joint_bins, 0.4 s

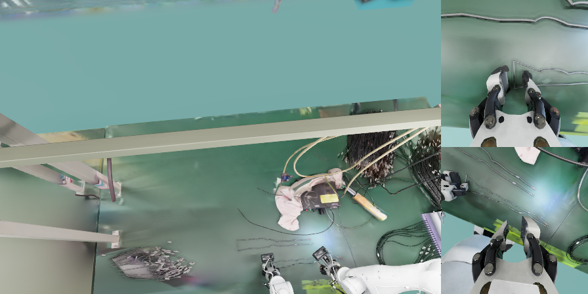R joints -126 77 126 -139 82 33 -11, 278 -82 204, 34 16 -93, 41 -91 -1, 25. L joints 97 -67 -57 -117 79 38 -65, 291 165 21, 43 1 -90, 1 -100 0, 26. Camera 427 423 1628, 37 -6 -93, -17 -99 0

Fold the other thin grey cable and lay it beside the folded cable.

128 128 128 128 128 128 128 54 131 124 125 133 128 122 133 55
